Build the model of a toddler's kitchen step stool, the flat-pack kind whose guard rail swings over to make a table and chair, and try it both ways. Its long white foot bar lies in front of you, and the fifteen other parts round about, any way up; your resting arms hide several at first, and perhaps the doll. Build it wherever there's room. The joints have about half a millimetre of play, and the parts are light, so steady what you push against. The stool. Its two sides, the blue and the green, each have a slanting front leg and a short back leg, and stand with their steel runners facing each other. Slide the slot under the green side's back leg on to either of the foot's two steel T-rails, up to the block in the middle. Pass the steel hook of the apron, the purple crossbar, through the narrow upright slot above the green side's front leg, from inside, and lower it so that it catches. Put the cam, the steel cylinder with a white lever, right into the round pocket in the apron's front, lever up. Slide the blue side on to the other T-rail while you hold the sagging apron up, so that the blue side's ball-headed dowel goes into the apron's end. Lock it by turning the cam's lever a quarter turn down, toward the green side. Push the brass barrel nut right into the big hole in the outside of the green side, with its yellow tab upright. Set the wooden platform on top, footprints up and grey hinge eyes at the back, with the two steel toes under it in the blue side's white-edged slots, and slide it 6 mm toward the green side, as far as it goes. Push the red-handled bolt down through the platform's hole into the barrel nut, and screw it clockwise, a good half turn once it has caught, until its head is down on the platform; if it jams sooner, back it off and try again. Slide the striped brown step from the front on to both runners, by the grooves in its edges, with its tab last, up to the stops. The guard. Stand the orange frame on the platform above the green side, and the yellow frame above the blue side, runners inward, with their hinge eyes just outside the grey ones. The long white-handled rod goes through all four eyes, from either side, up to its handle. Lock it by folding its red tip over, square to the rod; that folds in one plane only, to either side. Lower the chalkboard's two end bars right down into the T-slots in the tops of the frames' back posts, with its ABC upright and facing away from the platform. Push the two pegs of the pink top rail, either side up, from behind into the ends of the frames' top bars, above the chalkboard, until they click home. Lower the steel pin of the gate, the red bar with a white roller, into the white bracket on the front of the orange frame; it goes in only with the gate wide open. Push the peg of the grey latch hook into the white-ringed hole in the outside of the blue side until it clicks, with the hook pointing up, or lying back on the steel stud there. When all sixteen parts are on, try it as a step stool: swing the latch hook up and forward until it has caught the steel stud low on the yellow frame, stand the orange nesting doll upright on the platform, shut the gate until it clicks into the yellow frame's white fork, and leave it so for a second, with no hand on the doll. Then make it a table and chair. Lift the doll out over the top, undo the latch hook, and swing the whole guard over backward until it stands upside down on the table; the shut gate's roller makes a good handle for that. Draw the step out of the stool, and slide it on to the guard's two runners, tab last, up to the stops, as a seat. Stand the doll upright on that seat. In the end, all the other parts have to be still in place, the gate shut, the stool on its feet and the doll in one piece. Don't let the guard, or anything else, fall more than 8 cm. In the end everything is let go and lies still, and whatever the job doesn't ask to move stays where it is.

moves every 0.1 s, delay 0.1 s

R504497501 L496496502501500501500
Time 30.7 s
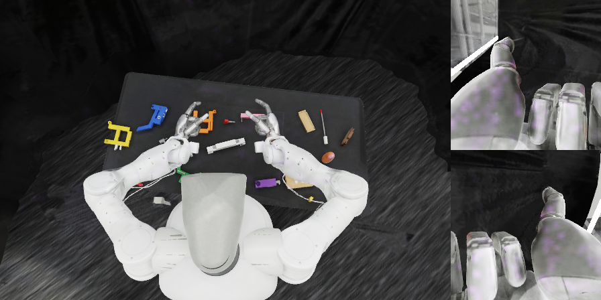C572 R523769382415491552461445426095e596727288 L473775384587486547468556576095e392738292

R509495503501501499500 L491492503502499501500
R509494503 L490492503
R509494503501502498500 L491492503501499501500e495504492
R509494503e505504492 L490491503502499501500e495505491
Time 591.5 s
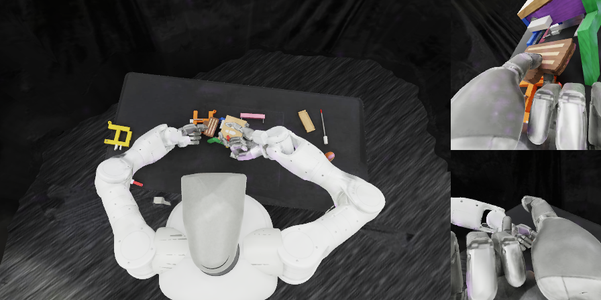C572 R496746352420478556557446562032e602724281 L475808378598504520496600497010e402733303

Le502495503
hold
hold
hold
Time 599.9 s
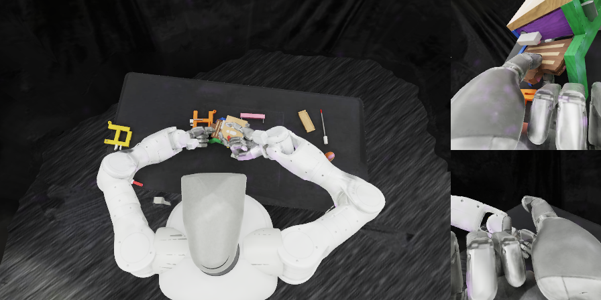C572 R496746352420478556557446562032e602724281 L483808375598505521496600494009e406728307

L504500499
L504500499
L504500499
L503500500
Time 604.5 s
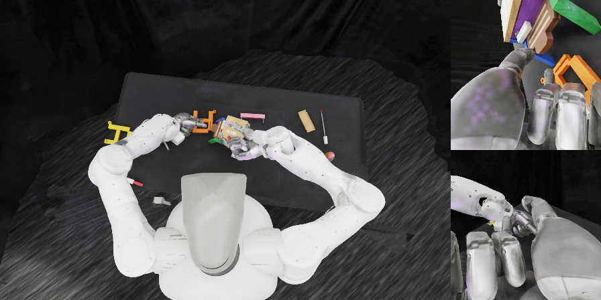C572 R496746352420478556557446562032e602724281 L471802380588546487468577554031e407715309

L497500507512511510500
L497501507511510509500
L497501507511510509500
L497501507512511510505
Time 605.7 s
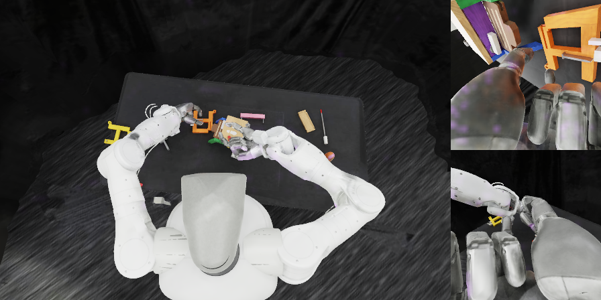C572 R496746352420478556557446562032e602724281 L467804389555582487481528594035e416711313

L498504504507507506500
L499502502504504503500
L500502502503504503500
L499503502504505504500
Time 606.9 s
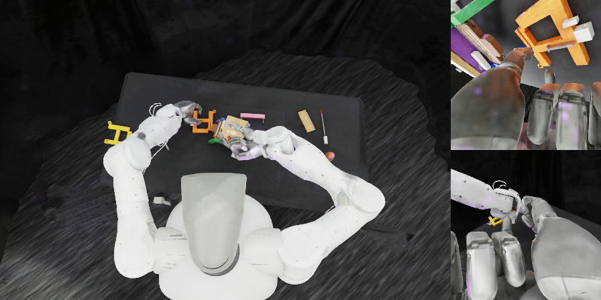C572 R496746352420478556557446562032e602724281 L465807392539592496496506600035e421712315

L500503502503504503500
L500503501503503502500
L499503501503503502500
L499503501502502502500
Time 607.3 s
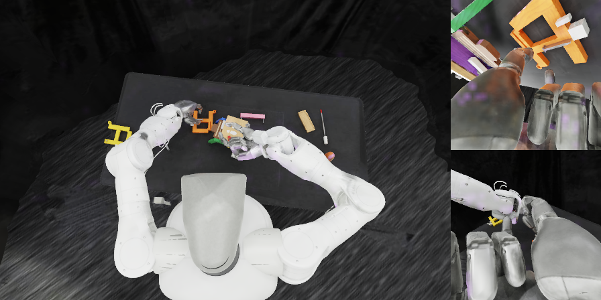C572 R496746352420478556557446562032e602724281 L465809393535594499501501600035e422713315

hold
hold
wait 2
L501505499
L502510500
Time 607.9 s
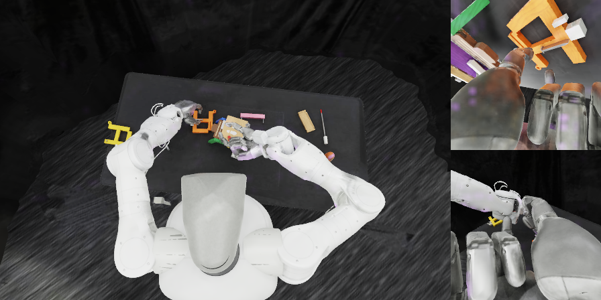C572 R496746352420478556557446562032e602724281 L465809393534594500503499600035e423714315

L503513500
L505513499
L505513499
L503508500
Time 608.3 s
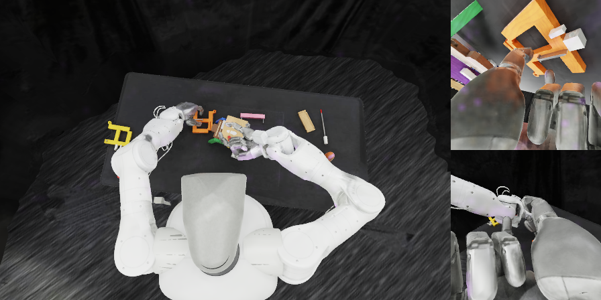C572 R496746352420478556557446562032e602724281 L466815393534594500502499600035e425718315

L502507500
L502508500
L503507499
L503504499
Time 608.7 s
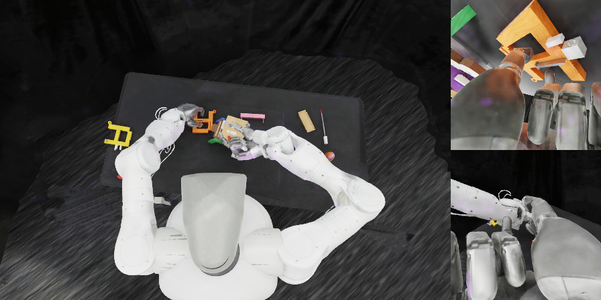C572 R496746352420479556557446562032e602724281 L466818394534594500502499600035e426722315

L503503500500500500490
L503502500500500500490
L503502501500500500490
L503502501500500500495
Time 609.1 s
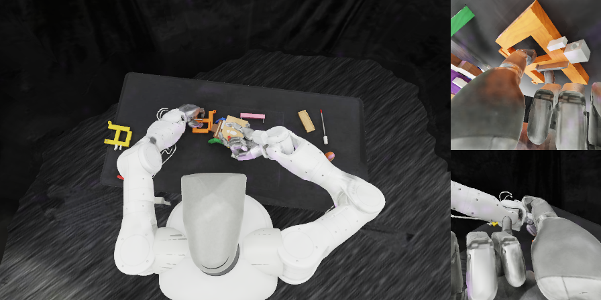C572 R496746352420479556557446562032e602724281 L467819394534594500503499600026e427723315

L503501500500500499495
hold
L501500500500500500481
L500500500500500500482
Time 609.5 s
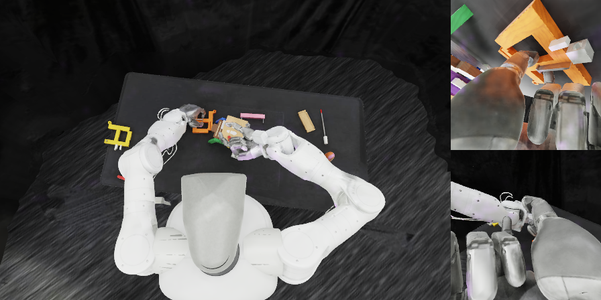C572 R496746352420479556557446562032e602724281 L468819394534594500503499600017e428724314

L500500500500500500489
L500500500500500500489
L500500500500500500489
L500496500
L500492500
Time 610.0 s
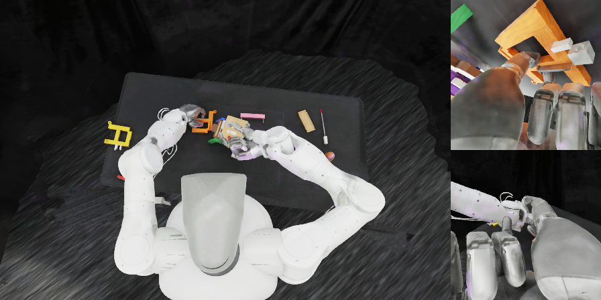C572 R496746352420478556557446562032e602724281 L468819394534594500503499600014e428723315

L499487501
L499486501
L499485501
L500491501
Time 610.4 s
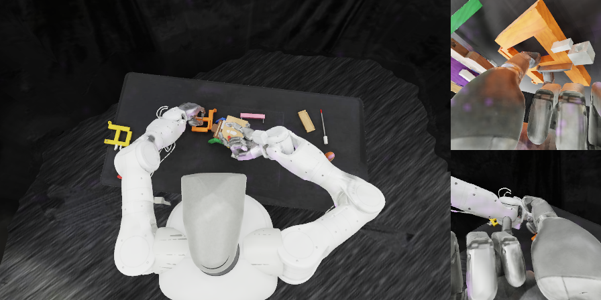C572 R496746352420478556557446562032e602724281 L468814393534594500503499600014e426719315

L499492502
L499492500
L499494501
L500498501
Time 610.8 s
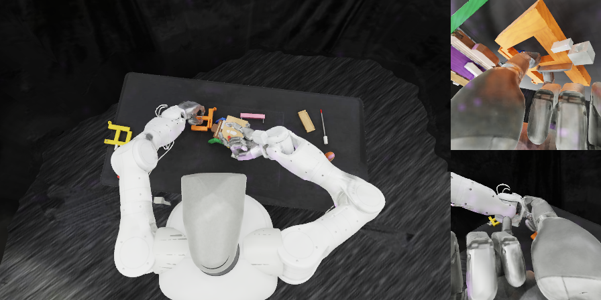C572 R496746352420478556557446562032e602724281 L468811394534594500503499600014e425715315

hold
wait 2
R501502501502500498500
R502504502504500496500
R504508504507501494500
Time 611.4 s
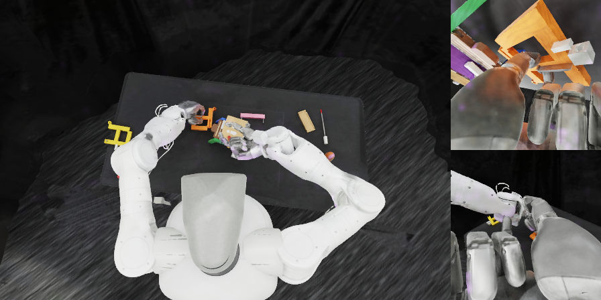C572 R496746352419479555556444561032e602724281 L468811394534594500503499600014e425715315

R505512505509501492500
R504509504507500493500
R505508505508500493500
R506511506510501492500
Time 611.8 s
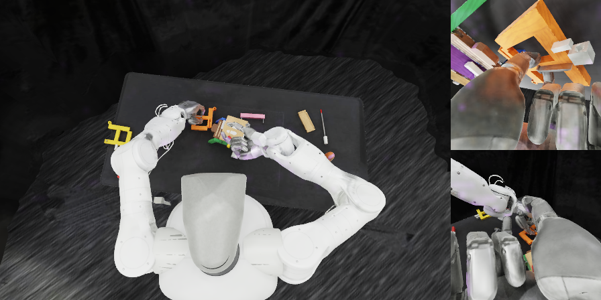C572 R498750354418482554550432553032e602723281 L468811394534594500503499600014e425715315

R505509505509501493500
R505508505509501492500
R506509507511501491500
R505508506509500493500
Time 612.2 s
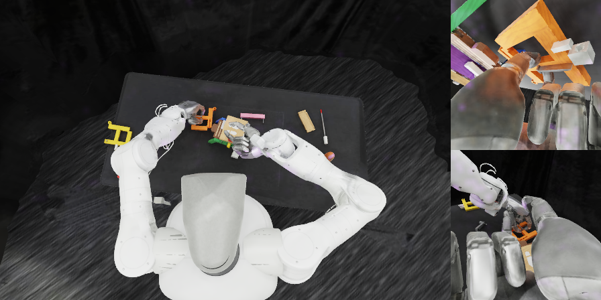C572 R500754356416484552541419542032e603722281 L468811394534594500503499600014e425715315

R506507506509500493500
R507507507512500491500e500492503
R505505506509500493500e500493503
R505504507509500493500
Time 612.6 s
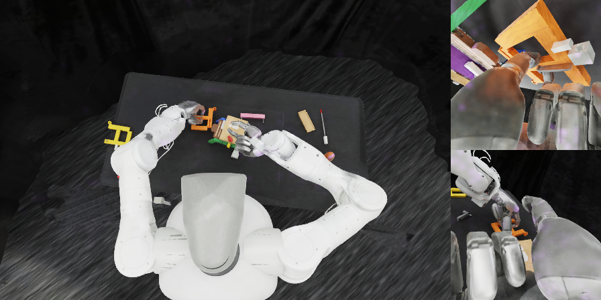C572 R503757359414487550531409529032e603721282 L468811394534594500503499600014e425715315

R507506508512500490500
R505504505508500494500
R505503506509500494500
R507504509514500490500
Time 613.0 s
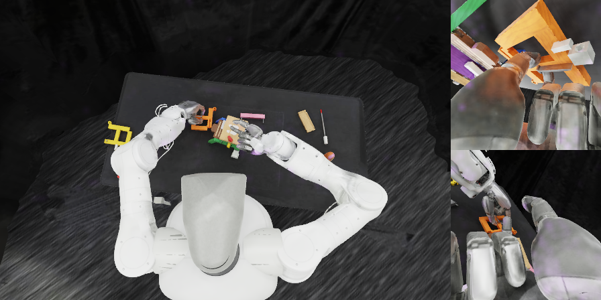C572 R505759362413490549520403516032e603720282 L468811394534594500503499600014e425715315

R508503509515500489500
R508503509515500490500
R507501509515499490500
R507500508515499490500
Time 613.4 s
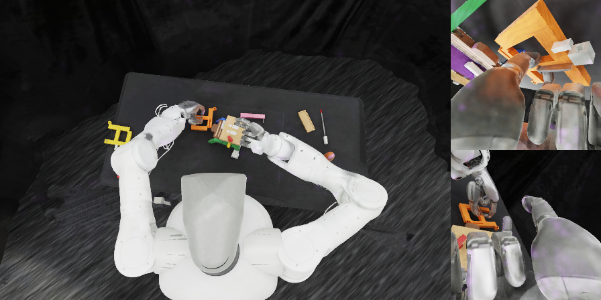C572 R509761366411494546502400492032e603719283 L468811394534594500503499600014e425715315

R506499508515499490500
R506498507515499490500
R505497507515499490500
R504496506515498491500
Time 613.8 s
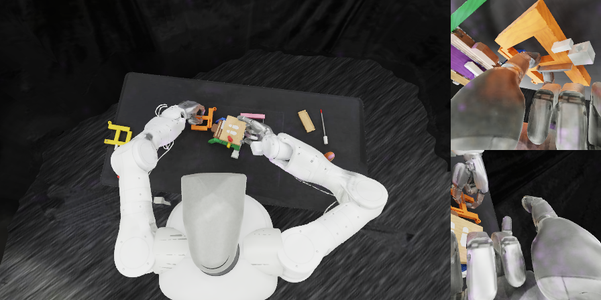C572 R511760369410498544489405472032e603718283 L468811394534594500503499600014e425715315

R503495505515498491500
R503495505516498490500
R502494504516498490500
R501494503515497491500
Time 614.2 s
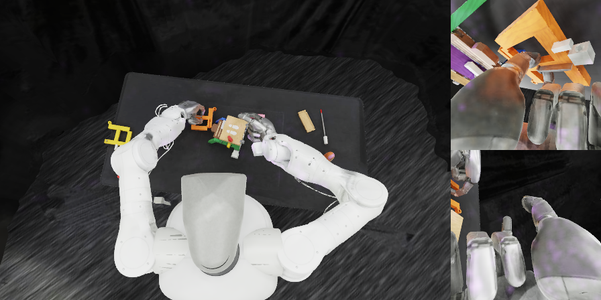C572 R513758371409502541475418448032e602717284 L468811394534594500503499600014e425715315

R500493502515497491500
R500493501515497491500
R499493500516497491500
R498493499516496491500
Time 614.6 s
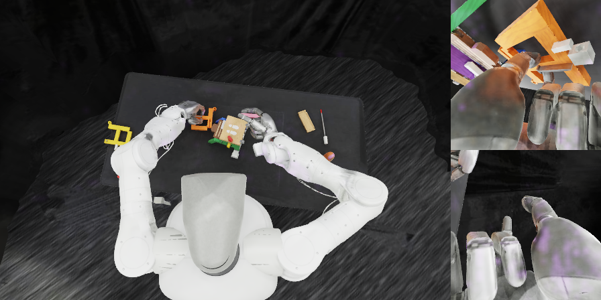C572 R513755372408507538467437430032e602715284 L468811394534594500503499600014e425715315

R497493498515496491500
R497493498515496492500
R496493496515496492500
R496493495515496491500
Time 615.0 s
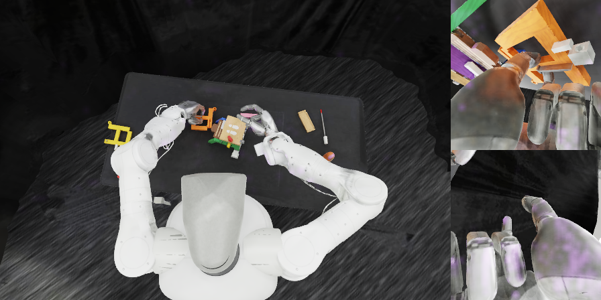C572 R512752371407511534465456418032e602714285 L468811394534594500503499600014e425715315

R494493494515495491500
R494494493515494491500
R494495492516494491500
R493496491516495492500
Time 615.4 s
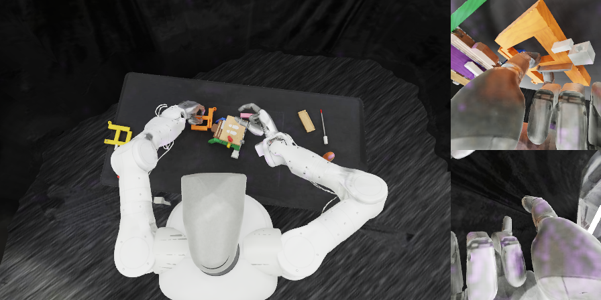C572 R509749368406517530467481408032e602713285 L468811394534594500503499600014e425715315

R493497491513495493500 L497495499499500499490
R494498491512495493500 L495489498498500499490
R495498493509496494500 L495489499498500499490
R497499495506497496500 L495489498498500499490
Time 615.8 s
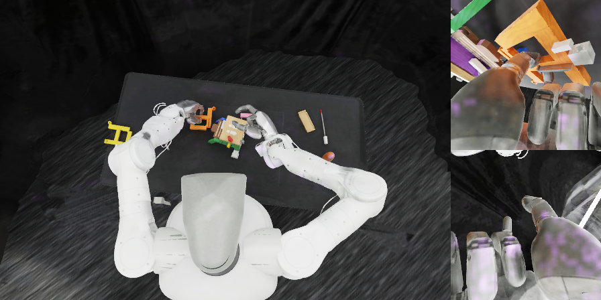C572 R507748365406522527473502404032e601712286 L467808393535594498503501600014e424712315

R498500496505498497500 L495488497497499498490
R497500496505498498500 L495486498497499498490
R497499496504498498500 L496487497497500498490
R498500496504498497500 L496487497497500498490
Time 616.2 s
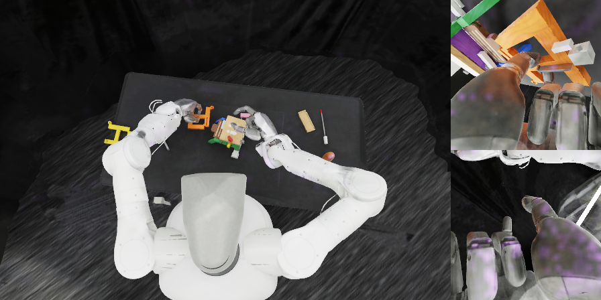C572 R506748363406524525477511403032e601711287 L465803392537593494502505600014e421708315

R498500497505498497500 L495487497497500498490
R498500497504498498500 L496488497
R498500497503498498500e501505498 L497488496498499499490
R498500496504499498500e502506497 L497487495497499498490
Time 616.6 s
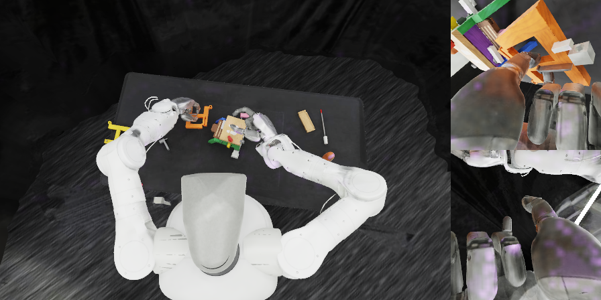C572 R505748361407527524480517404032e601711287 L464798390538592491503509600014e419704314

R498501496504499498500 L497487495496500498490
R497501496503498497500 L498487494496500498490
R498501497504498497500 L498487494497499498490
R498501497504498498500 L497487495497499498490
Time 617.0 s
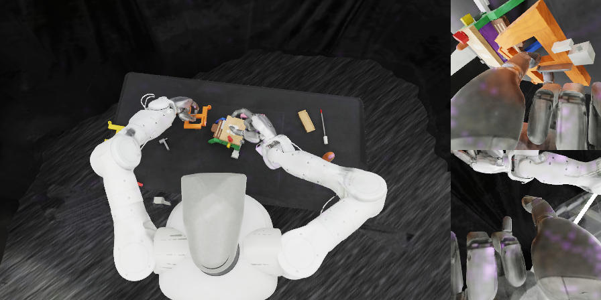C572 R504748360407529523483523404032e601712286 L463793388541590486503514599014e416700312

R498500496504498498500 L497487495497500498490
R498500496503498498500 L498489495497500498490
R498500497503498498500e502505497 L499490494497500498490
R498501496504498498500e502507497 L500489493497500498490
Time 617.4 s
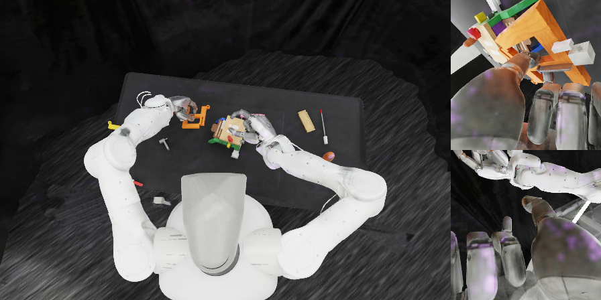C572 R503748358407531522487529405032e601712286 L462788386543589482503519598014e414696311

R499502496503499498500 L500488492496499498490
R498501496503499498500 L500488492496499498490
R498501496504498497500 L500488493496500498490
R498502496504498497500 L500488493496500498490
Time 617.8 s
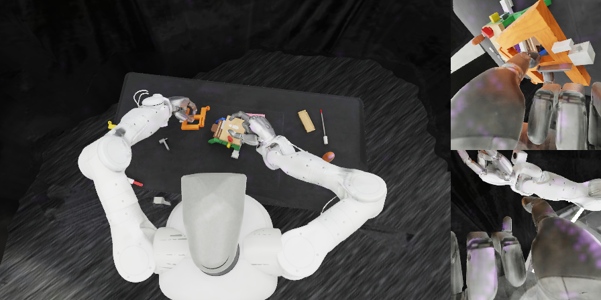C572 R502749356408533521491535407032e602713286 L462782382545586476503525597014e411692309

R498501496504498498500 L501488492497499497490
R498501497503498498500e501506497 L500490493497499498490
R498501497503498498500e502507497 L501491493497500498490
R499502496503499498500 L503491492497500498490
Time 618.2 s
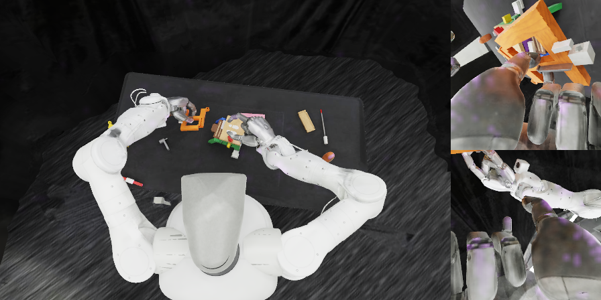C572 R501749355409535521495540408032e602714285 L462779379547584473503529596014e410689307

R498502496504498498500 L504491491496500498490
R498502496504498498500 L503490490496499498490
R498502495504498497500 L503490490496499497490
R498502495503498497500 L503490491496500497490
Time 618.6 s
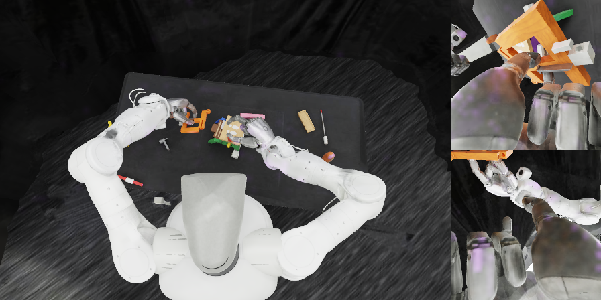C572 R500750353409537520498545411032e602714285 L463775375550581468504535594014e408686306

R498502496503498498500e501506497 L504490491496500498490
R498501497503498498500e502507496 L503492492497500498490
R499502497503499498500 L504493492497499498490
R499503496503498498500 L506493490496499498490
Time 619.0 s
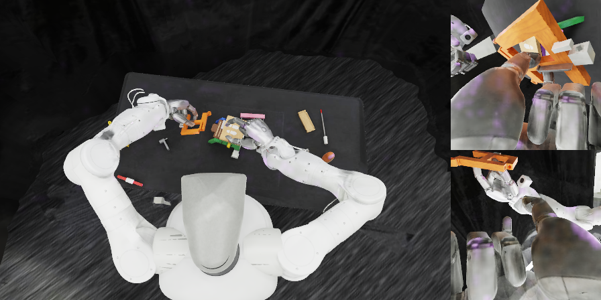C572 R499750352410539519503549413032e602715285 L464771371552577464505540592014e407684304

R499503496503498498500 L506493489496500498490
R498503496504498497500 L506493489497500498490
R498502495504498497500 L506493490497500498490
R498502495503498498500e502506497 L506493490496499497490
